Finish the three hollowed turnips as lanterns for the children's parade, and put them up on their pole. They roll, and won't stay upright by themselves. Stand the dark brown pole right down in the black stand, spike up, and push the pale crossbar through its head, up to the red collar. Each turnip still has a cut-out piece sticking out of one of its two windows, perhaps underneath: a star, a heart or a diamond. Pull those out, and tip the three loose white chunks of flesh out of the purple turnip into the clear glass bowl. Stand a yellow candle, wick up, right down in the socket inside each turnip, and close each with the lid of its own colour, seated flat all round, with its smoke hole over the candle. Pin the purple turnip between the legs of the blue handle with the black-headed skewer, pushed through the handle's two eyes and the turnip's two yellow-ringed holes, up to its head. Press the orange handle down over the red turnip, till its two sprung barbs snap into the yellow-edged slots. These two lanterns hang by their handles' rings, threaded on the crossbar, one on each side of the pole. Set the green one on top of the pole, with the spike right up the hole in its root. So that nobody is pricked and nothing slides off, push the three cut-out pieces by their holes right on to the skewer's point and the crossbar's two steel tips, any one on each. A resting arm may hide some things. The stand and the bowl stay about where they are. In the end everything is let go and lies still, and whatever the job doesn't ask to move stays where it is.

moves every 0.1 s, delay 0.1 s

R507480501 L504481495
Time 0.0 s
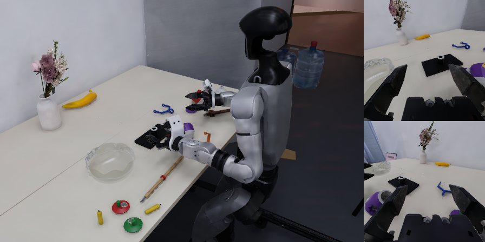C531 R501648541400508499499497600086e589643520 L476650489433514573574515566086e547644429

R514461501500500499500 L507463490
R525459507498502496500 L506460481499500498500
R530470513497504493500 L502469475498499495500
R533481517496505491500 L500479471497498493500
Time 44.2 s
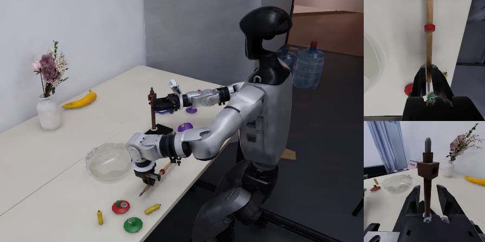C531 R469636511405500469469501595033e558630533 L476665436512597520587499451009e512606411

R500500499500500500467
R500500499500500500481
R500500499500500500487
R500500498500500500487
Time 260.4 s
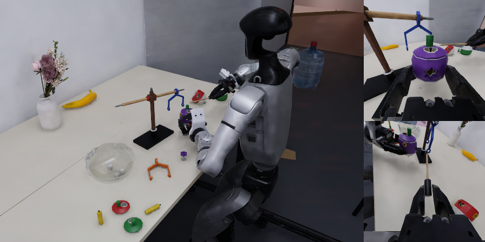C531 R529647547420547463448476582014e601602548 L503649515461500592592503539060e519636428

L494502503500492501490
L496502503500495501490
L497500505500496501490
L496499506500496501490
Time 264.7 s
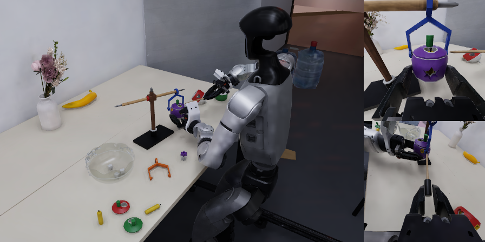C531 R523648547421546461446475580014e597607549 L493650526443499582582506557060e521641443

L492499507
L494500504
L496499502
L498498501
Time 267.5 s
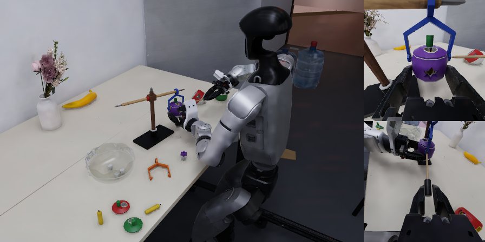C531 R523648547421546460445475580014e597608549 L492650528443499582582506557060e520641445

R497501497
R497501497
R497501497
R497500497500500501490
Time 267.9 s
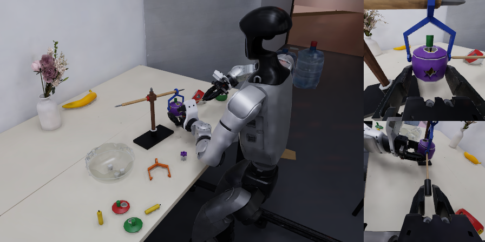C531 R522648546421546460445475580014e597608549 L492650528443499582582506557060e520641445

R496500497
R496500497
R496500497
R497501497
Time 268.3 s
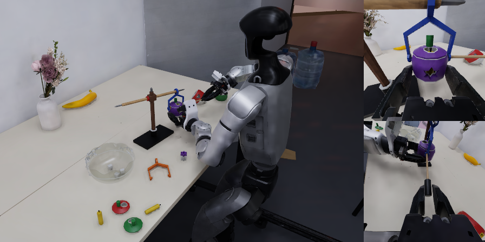C531 R520648545420545460446475580014e596609549 L492650528443499582582506557060e520641445

R497500497
R495500496
R494500495
R495501495
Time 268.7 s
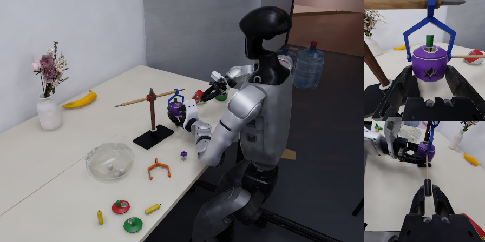C531 R519648544420545460446474580014e595609549 L492650528443499582582506557060e520641445

R495501496
R494501495
R495501496
R495501495
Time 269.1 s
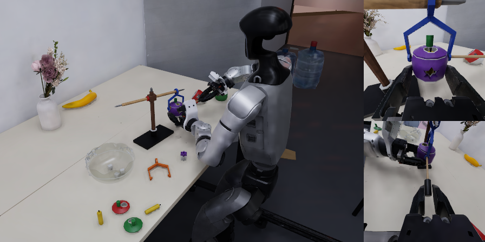C531 R517648543420545460446475580014e594609549 L491650528443499582582506557060e520641445

R494500495
R495500495
R495500496
R494500495
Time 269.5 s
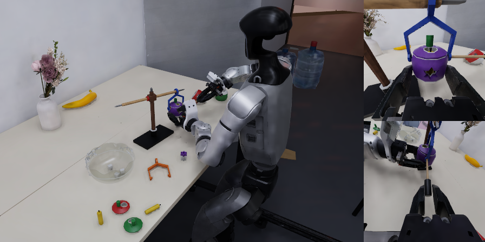C531 R515648542420545460446475580014e593610549 L491650528443499582582506557060e520641445

R494500495
R495501495
R494501495
R495500495
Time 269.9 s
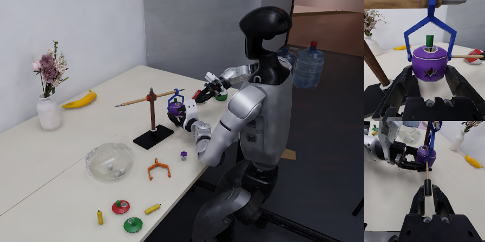C531 R513648540420545460446475580014e592611550 L491650528442499582582506557060e520641445

R495500495
R494500495
R494500496
R494501496
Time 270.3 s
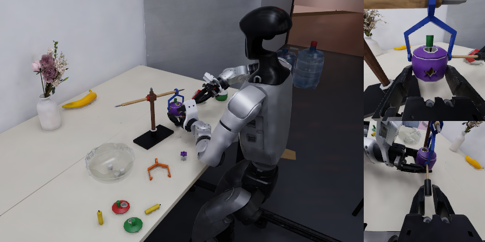C531 R511648539420545460446475580014e591611550 L491650528442499582582506557060e520641445

R494500495
R495500495
R498501497
R499501498
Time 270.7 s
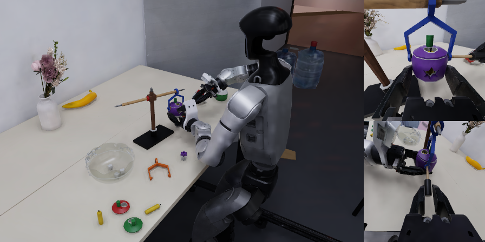C531 R509647537420545460446475580014e590612550 L491650528442499582582506557060e520641445

hold
hold
R497501497500500499508
R495500496
R496501496
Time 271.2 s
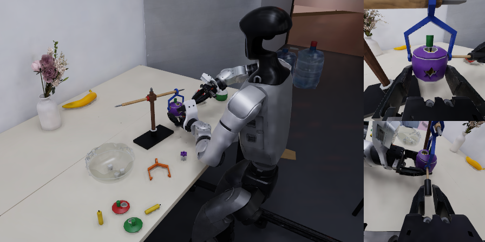C531 R509647537420545460446475580014e589612550 L491650528442499582582506558060e520641445

R496501496
R495501495
R495501496
R495501496
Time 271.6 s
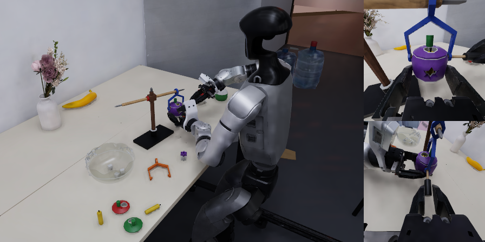C531 R507647536420545460446475580014e588613550 L491650528442499582582506558060e520641445

R495501495
R496501496
R496500496
R495500495
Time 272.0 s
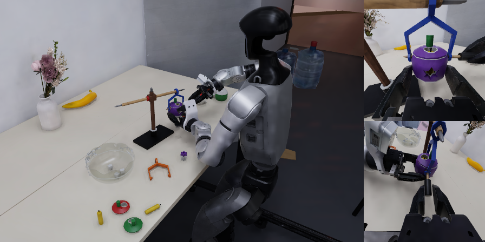C531 R505647534420545460446475580014e586613550 L491650528442499582581506558060e520641445

R496501496
R495501495
R494501495
R495501496
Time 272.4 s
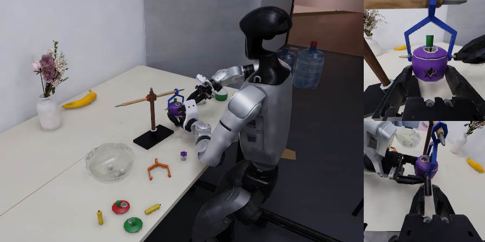C531 R503647533420545460446475580014e585614550 L491650528442499582581506558060e520641445

R496501496
R495501496
R496501496
R498501497
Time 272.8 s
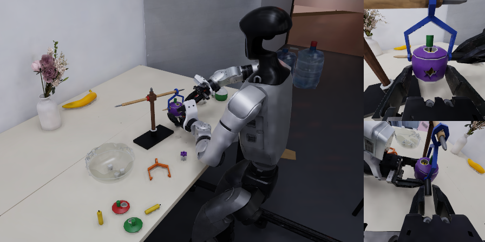C531 R501647532420545460446475580014e583615550 L491650528442499581581506558060e520641445

hold
hold
hold
hold
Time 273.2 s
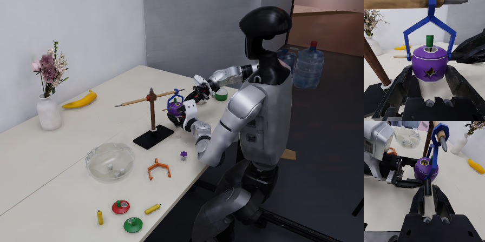C531 R501647532420546460446475580014e583615550 L491650528442499581581506558060e520641445

hold
hold
hold
R502500496500499500490 L503500498
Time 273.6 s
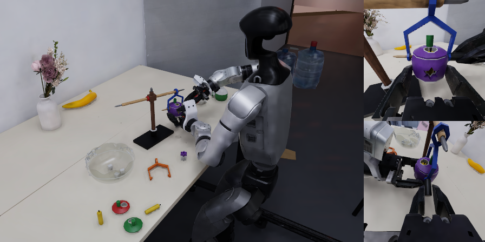C531 R501647532420546461446475580014e583615550 L491650528442499581581507558060e520641445

R505500494 L505500495
R504500495 L505500496
R505500495 L505500496
R505500494 L505500495
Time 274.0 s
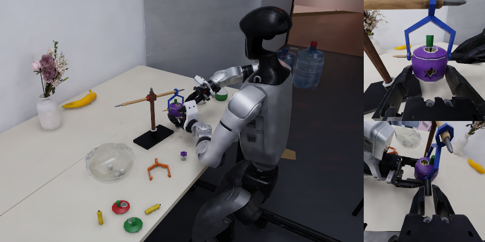C531 R502647530420546461446474580014e584615550 L492650526442499581581506558060e520641443

R505500494 L506500495
R506500494 L506500495
R506500494 L506500494
R506501495 L505500495
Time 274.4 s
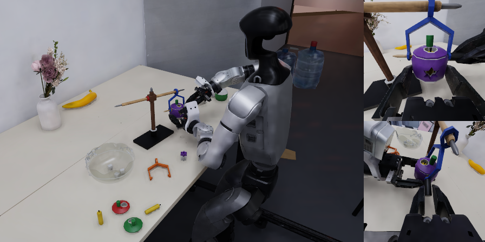C531 R503647529420546461446474580014e585614550 L493650525442499581581506558060e521641442

R504501497 L504501497
R503501499 L503501499
R503501499 L502501500
R503502499 L502501500
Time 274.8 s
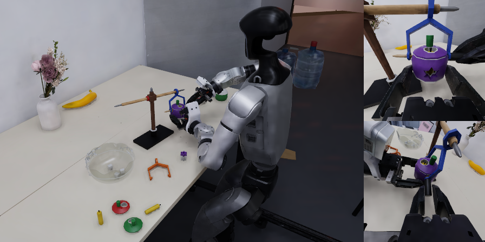C531 R504647528420545461446473580014e586614550 L494650524442499581581506558060e521641441

R502502499 L502502500
R502502499 L502502500
R502502499 L502502500
R502502499 L502501500
R502502500 L502502500
R502502499 L502502500
R502501500 L502501500
R502501500 L502501500
R502501500 L502501500
R502501500 L502501500
R502501500 L502501500
R502501500
hold
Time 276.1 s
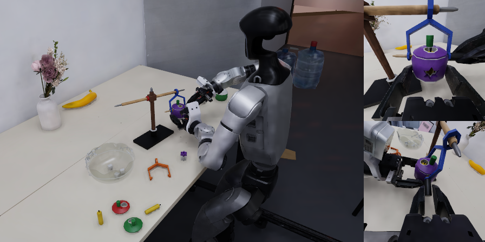C531 R504647528420545460446474580014e586614550 L494650524442498581581506558060e521641441

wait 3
L499501499
L498500499
L498500499500500499517
L498500499500500499517
L497501499500499499512
